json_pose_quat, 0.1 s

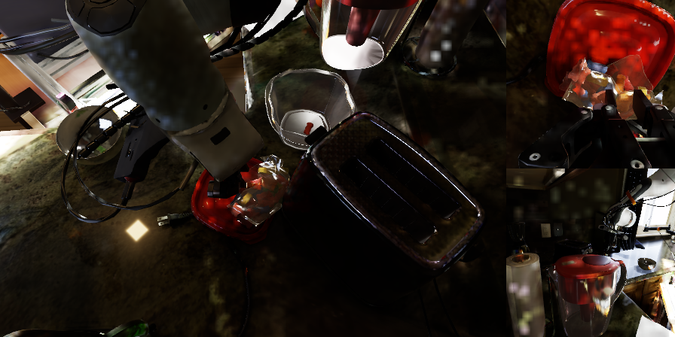R 516 -149 91, 13 17 -98, -56 82 7, 25. Camera 687 -307 568, -30 34 -89, 75 66 0
{"arm": {"position": [0.516, -0.149, 0.091], "rotation": [0.088, -0.290, 0.951, 0.064], "gripper": 0.025}}

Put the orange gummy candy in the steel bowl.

{"arm": {"position": [0.516, -0.148, 0.091], "gripper": 0.024}}
